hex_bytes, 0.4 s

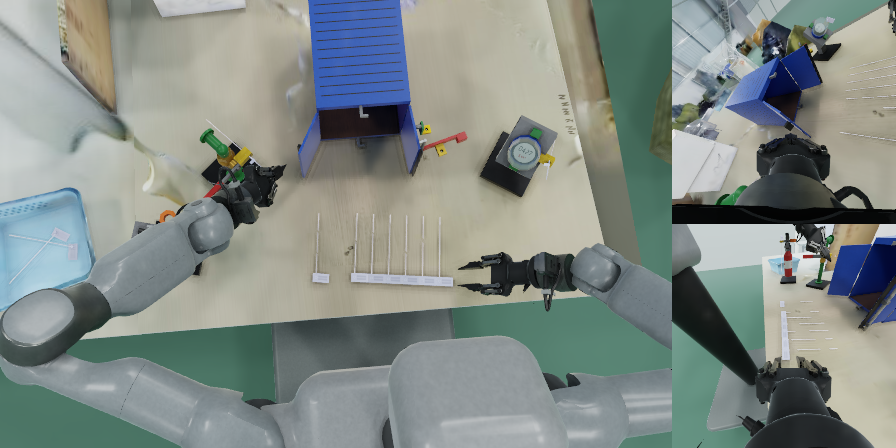R 279 1449 177, -73 68 2, 7 4 100, 37. L -118 1344 405, 45 64 62, 31 54 -78, 0. Camera 1492, 0 98 20, 100 0 0

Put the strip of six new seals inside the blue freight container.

7F67EE9758217ED8039267FD7FE805800800800FFF
